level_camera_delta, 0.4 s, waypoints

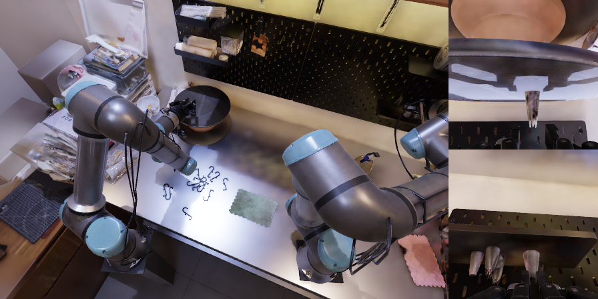R 685 664 624, 21 67 71, -96 -1 29, 10. L -163 861 857, 36 29 88, -92 0 38, 31. Camera 1038, 0 83 56, 100 0 0

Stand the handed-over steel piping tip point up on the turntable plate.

R493471480500500499490 L495480487501500500499
